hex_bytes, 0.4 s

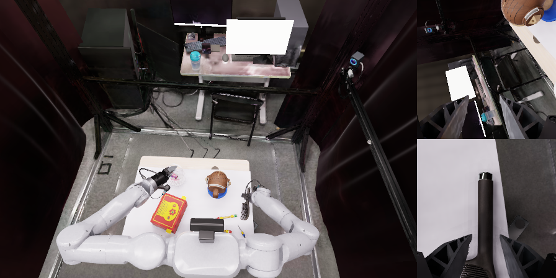R 249 1473 489, -14 95 29, 96 20 -19, 33. L -195 1140 549, 62 32 72, -36 93 -10, 36. Camera 1518, -1 84 54, 100 1 0

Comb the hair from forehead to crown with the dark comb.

7F78058308177F77F1FFF8008008008008008008BC
